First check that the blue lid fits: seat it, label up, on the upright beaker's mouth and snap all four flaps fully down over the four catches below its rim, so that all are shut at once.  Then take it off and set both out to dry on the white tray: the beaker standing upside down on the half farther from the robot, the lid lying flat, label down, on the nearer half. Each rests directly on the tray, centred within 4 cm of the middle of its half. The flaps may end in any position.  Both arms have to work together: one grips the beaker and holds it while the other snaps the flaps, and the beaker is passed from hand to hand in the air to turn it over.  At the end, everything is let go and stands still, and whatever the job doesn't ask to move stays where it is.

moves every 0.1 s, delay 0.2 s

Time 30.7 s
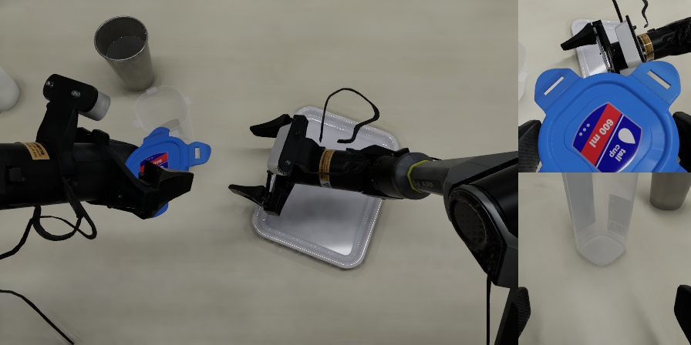C569 R492675326414543528531500595099 L468625303556575534577467445087

L483504508512504510500
L483504508512504510500
L487502507510502507500
L489501507509502506500
L489500506508502506500
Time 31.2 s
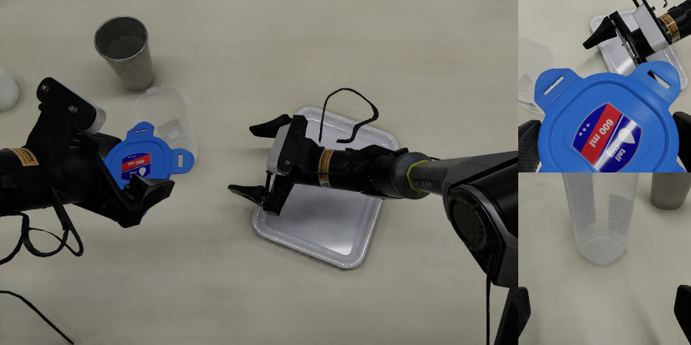C569 R492675326414543528531500595099 L463627304551577539575482436087

L488501506508502507500
L488501506509502507500
L488501507509502507500
L490500506508501505500
L492499505505500504500
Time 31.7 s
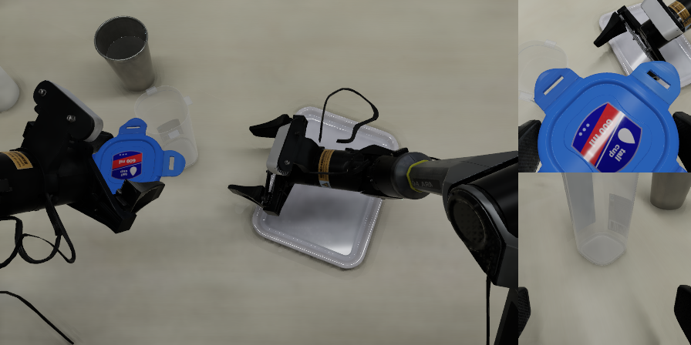C569 R492675326414543528531500595099 L460628305548577543572494431087

L494498504504499502500
L496498504503498501500
L496498504503498501500
L497498504503498501500
L497498503
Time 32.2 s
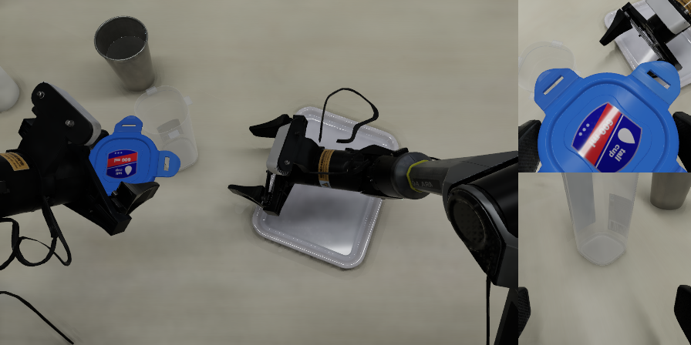C569 R492675326414543528531500595099 L459628306546576545572497430087

L498499502
hold
hold
hold
hold
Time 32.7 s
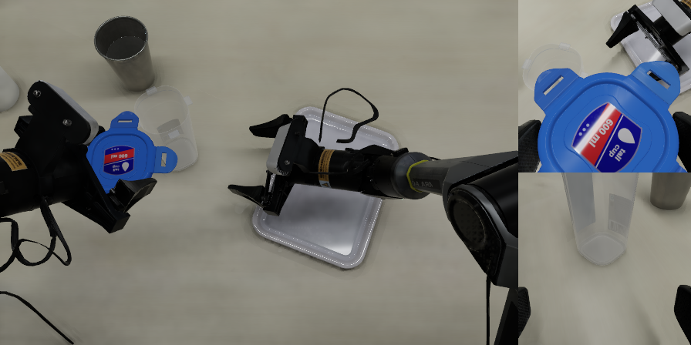C569 R492675326414543528531500595099 L458628307546576547572499431087

R487504503500501500491
R472508507500501500491
R462512509500501500494
R471509509
R472510510500502502500
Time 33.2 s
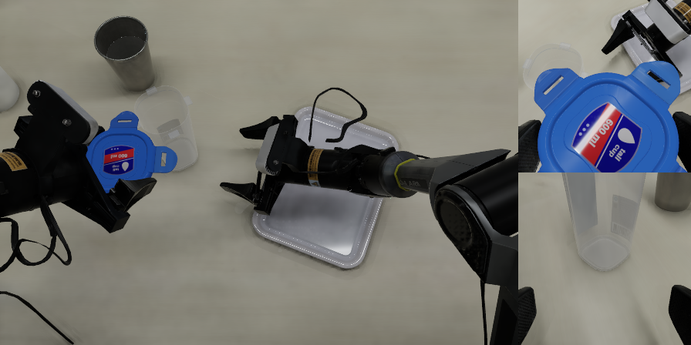C569 R483678327414543527530499595090 L458628307545576547573499431087

R471511511500502503500
R470511511500502504500
R473510509500501503500
R483506507
R486504507501502502500
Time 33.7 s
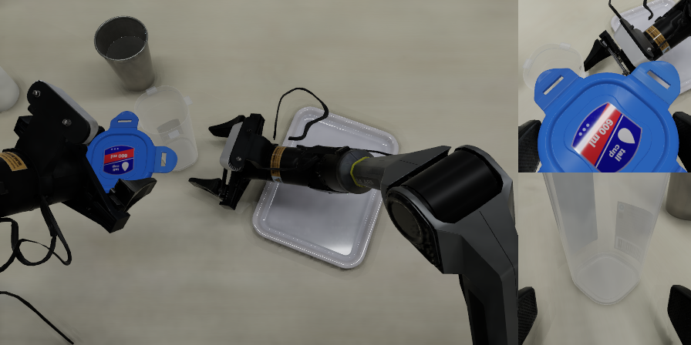C569 R472683330413541528530500595090 L458628307545576547573499431087

R488504506
R487503506501502502500
R489503505
R491502505501501502500
R492501505
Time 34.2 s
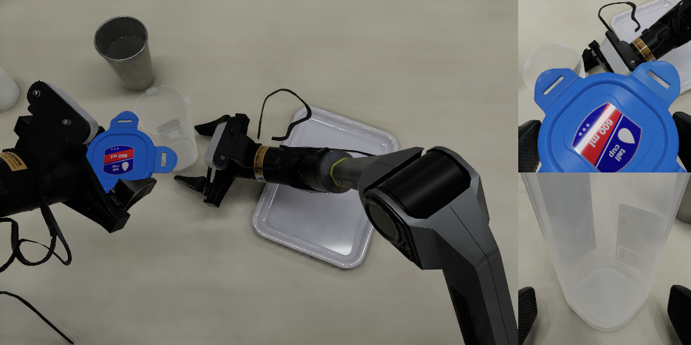C569 R467685332412539529531500595090 L458628307545576547573499431087

R492501505
R491500504501500502500
R493500503
R496499502
R498498502
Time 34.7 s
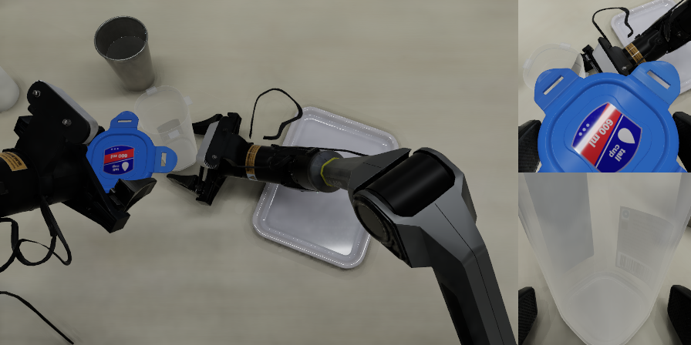C569 R464687334412538528531500595090 L458628307545576547573499431087

R499497502
R499497501
R500498501
R500498501
hold
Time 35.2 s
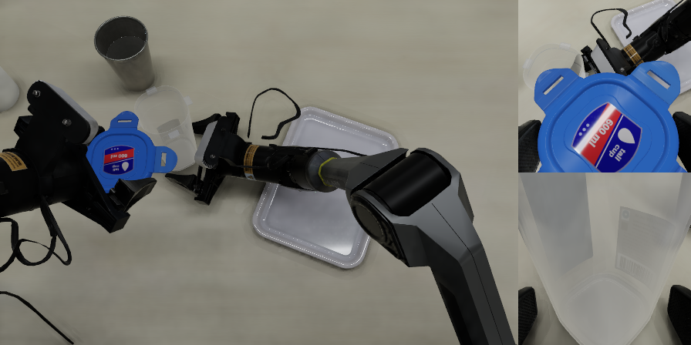C569 R464687334412537529531500595090 L458628307545576547573499431087

hold
R500499500500500501495 L500500500500500500507
R500499500500500500495
R500499500500500500494
R500499500500500500494
R500499500500500500494
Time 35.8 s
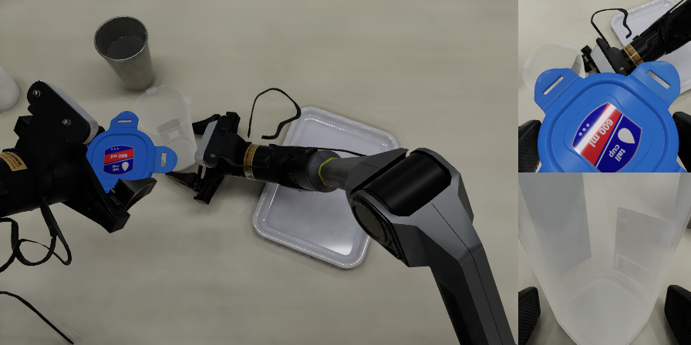C569 R464687334412537529531500595082 L458628307545576547573499431088

R500499500500500500494
R500499500500500500494
R500499500500500500494
R500499500500500500494
R500500500500500500494
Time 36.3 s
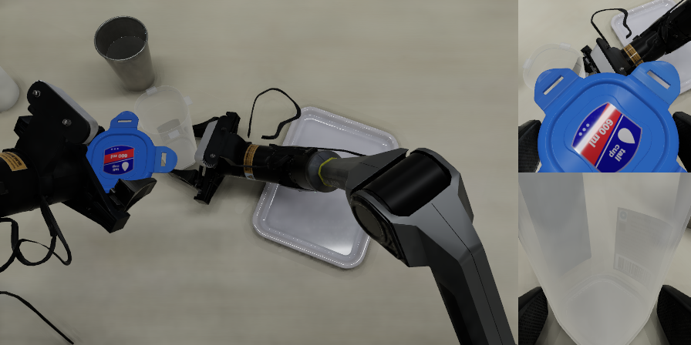C569 R464687334412537529531500595073 L458628307545576547573499431088

R500500500500500500494
R500500500500500500494
R500500500500500500495
R500500500500500500495
R505496494500507500507
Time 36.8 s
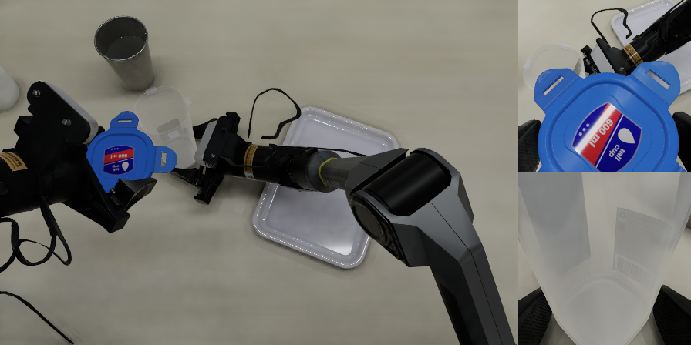C569 R464687334412537530532500595069 L458628307545576547573499431088

R509493489500515501500
R513493486501520500500
R514492486502521500500
R515492487502522501500
R516492488502522501500
R516494489502523501500
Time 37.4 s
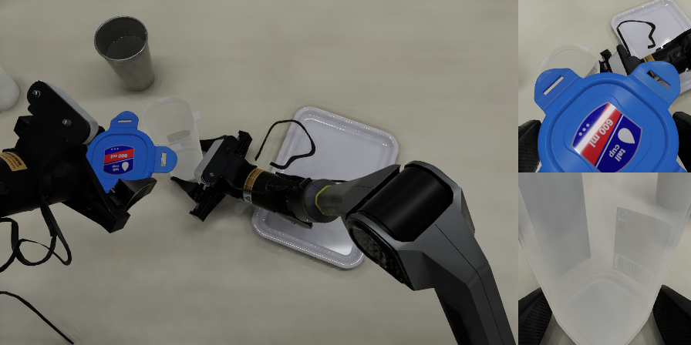C569 R469687327424540551556501583069 L458628307545576547573499431088

R516495489503523501500
R515498490503521501500 L498514505500506501500
R514499492503518501500 L496526510499511502500
R513501494503515501500 L496533513499514502500
R510501496502510501500 L499525510499511501500
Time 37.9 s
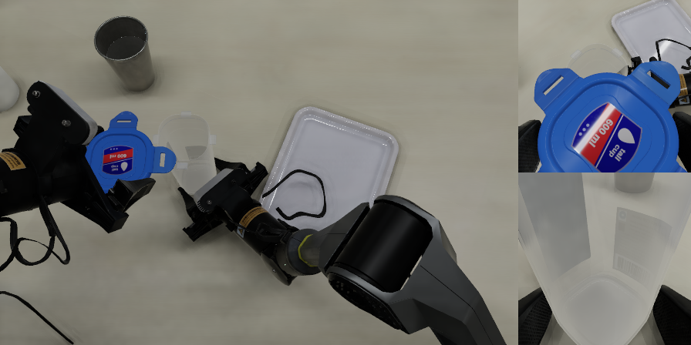C569 R474687322440539570576500565069 L457631308546576545570500428088

R507502498502505500500 L506520506499507500500
R505503500 L511516504499504499500
R503503500 L512516504
R503503500 L512515503
R502503500 L511513503499502499500
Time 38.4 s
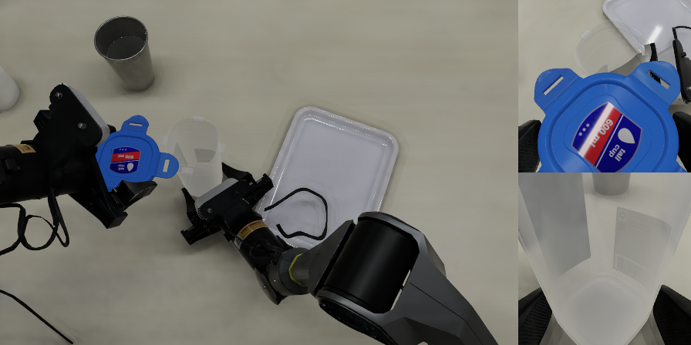C569 R475686321446537576581500558069 L458640311549577540562501422088

R502502500 L510511502
L509510502
L508510501
L508510501498502499500
L508509501
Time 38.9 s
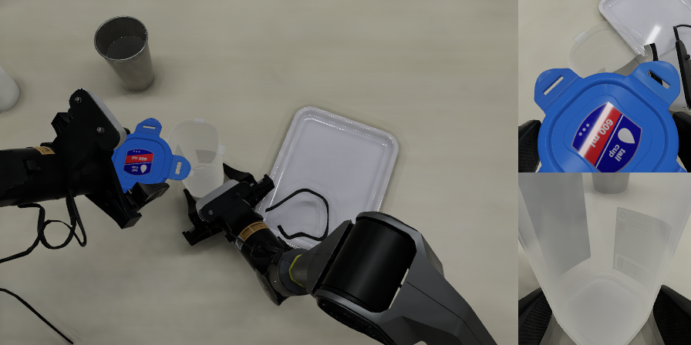C569 R476687321446536576581499558069 L461643312549577540561502421088

L506507500
L505505500
L504504499
L504503499
L504503499
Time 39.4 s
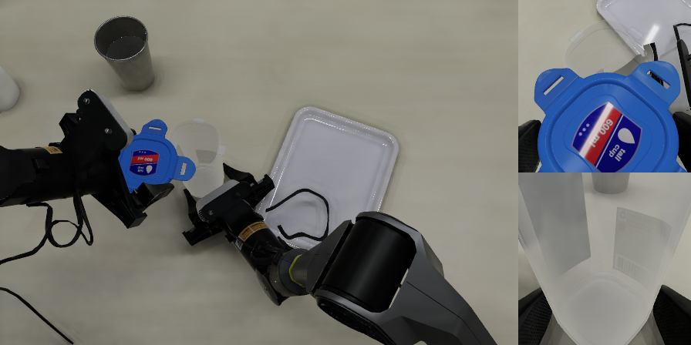C569 R476687321446536576581499558069 L462645312550577539560502420088

L504503499
L503503499
L502501499
hold
hold
hold
